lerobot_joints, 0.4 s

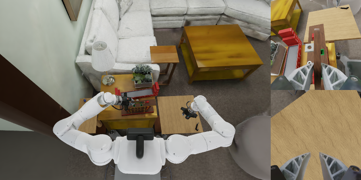R joints -11 -15 -19 -82 -30 -44 40, 352 -440 119, 0 10 -99, 56 82 9, 23. L joints 35 -24 -22 -113 -34 24 -40, 410 36 282, 22 -68 -69, -97 -10 -21, 10. Camera -98 8 1389, 50 1 -87, 0 -100 -1
{"right_j1.pos": -11.5, "right_j2.pos": -14.6, "right_j3.pos": -19.4, "right_j4.pos": -82.0, "right_j5.pos": -30.1, "right_j6.pos": -44.3, "right_j7.pos": 40.1, "right_grip.pos": 22, "left_j1.pos": 35.4, "left_j2.pos": -24.4, "left_j3.pos": -22.1, "left_j4.pos": -113.0, "left_j5.pos": -34.5, "left_j6.pos": 24.2, "left_j7.pos": -40.3, "left_grip.pos": 9}

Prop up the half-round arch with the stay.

{"right_j1.pos": -14.9, "right_j2.pos": -14.0, "right_j3.pos": -20.9, "right_j4.pos": -75.6, "right_j5.pos": -41.2, "right_j6.pos": -47.9, "right_j7.pos": 28.4, "right_grip.pos": 21, "left_j1.pos": 37.2, "left_j2.pos": -25.1, "left_j3.pos": -21.0, "left_j4.pos": -111.1, "left_j5.pos": -35.1, "left_j6.pos": 22.5, "left_j7.pos": -40.2, "left_grip.pos": 0}
